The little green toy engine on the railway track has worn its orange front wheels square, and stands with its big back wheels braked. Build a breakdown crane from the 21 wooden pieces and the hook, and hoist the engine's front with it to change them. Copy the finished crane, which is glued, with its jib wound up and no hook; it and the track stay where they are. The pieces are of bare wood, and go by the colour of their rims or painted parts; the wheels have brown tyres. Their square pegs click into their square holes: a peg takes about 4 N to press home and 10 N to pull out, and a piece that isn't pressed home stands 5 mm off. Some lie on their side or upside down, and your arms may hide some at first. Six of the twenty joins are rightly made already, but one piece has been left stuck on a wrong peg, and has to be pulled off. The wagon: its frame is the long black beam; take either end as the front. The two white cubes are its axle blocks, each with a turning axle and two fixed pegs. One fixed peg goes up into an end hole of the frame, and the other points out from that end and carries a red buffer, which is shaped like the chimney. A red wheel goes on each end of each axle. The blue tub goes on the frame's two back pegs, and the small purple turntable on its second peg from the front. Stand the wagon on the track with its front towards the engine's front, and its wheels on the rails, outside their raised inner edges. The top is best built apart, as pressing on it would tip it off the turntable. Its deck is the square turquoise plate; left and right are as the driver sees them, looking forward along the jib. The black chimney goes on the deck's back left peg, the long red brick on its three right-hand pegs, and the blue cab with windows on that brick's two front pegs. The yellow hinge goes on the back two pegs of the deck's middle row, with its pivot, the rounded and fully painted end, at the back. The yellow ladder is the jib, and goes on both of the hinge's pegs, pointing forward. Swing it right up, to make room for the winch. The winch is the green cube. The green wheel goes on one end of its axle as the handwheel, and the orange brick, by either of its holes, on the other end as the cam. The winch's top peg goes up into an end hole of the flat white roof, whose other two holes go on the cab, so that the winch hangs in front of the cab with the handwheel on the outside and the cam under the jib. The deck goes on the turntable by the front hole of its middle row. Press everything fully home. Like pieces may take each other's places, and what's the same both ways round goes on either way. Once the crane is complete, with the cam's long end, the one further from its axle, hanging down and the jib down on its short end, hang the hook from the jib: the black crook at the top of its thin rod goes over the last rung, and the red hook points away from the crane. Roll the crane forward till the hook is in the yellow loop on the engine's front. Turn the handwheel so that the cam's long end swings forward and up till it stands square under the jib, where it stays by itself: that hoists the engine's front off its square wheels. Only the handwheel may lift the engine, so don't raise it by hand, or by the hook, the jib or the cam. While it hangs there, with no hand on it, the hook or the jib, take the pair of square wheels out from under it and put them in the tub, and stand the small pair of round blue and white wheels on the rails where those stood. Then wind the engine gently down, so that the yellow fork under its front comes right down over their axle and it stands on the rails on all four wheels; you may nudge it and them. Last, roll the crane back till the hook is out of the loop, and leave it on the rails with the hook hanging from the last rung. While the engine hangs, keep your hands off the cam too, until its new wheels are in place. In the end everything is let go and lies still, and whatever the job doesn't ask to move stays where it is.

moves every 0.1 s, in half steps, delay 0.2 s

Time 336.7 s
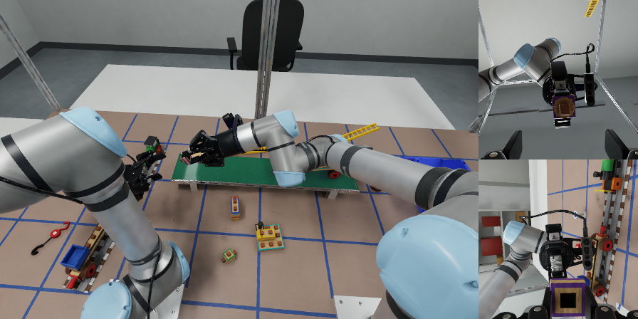C548 R460640372409542498542591498031 L446644370592461505494498600079

L520498502494502497500
L510500501
L504500500
hold
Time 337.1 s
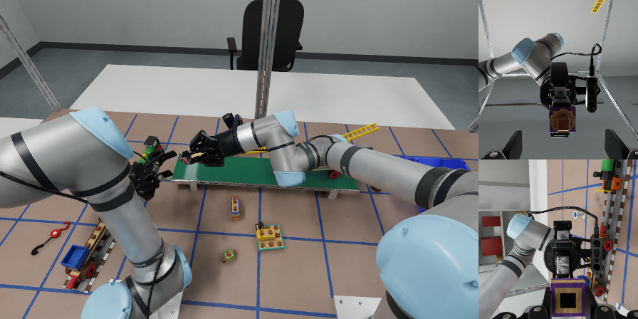C548 R460640372409542498542591498031 L452643371591458504497503600079

hold
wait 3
L506496501502500500468
L512494501502500500468
L518492502502500500468
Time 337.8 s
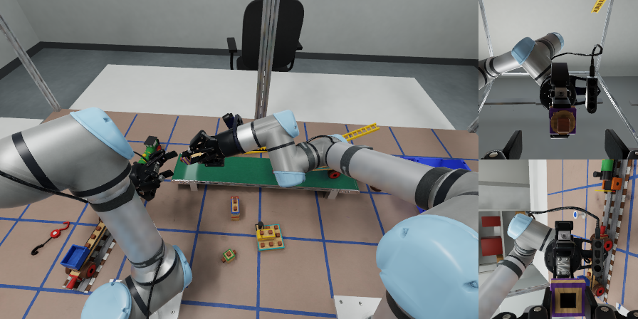C548 R460640372409542498542590498031 L453643371591458505497505600079

L520492502
L520492502502500500477
L520490500500498500491
L518490500
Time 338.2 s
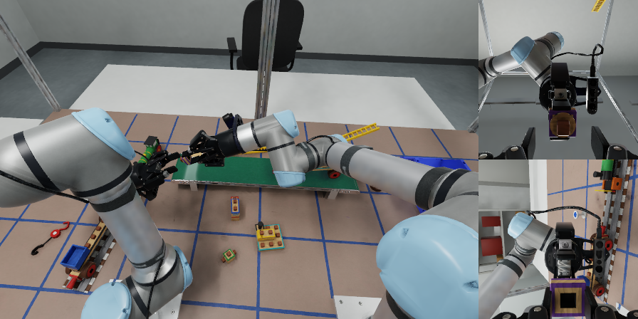C548 R460640372409542498542591498031 L455643371590457505497504600052

L518490500
L516492501
L516492501
L514492501
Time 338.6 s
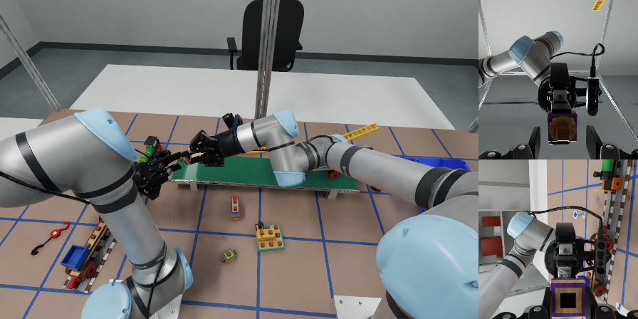C548 R460640372409542498542591498031 L457642372590457505496505600047

L514494501
L512494499
L510494499
L510494499
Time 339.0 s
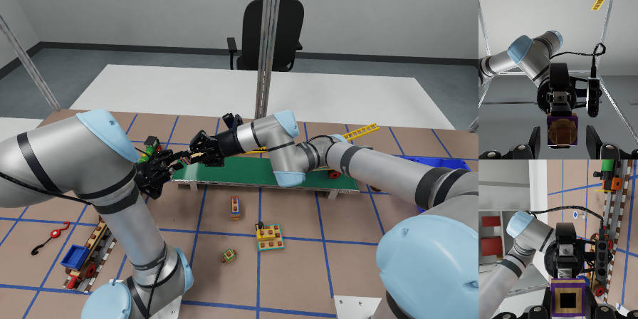C548 R460640372409542498542591498031 L459641372590457505496505600047

L508494499
L508496499
L508496499
L508496499
